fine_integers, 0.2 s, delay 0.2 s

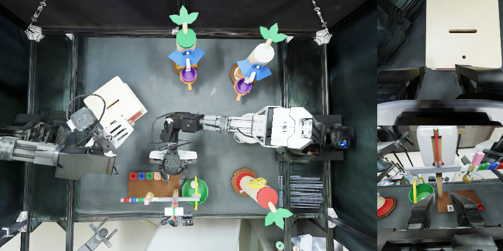R -149 23 134, -94 1 -34, 2 100 -2, 35. L 26 229 178, 40 31 -87, 61 -79 0, 41. Camera 2 -3 852, 6 -3 -100, 0 -100 3
-14944,2271,13382,-321,-19206,20,3508,2556,22900,17807,-27294,-9279,-7325,4147

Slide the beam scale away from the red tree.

-9474,2393,16190,-160,-19186,-183,3564,2556,22900,17805,-27315,-9285,-7314,4178
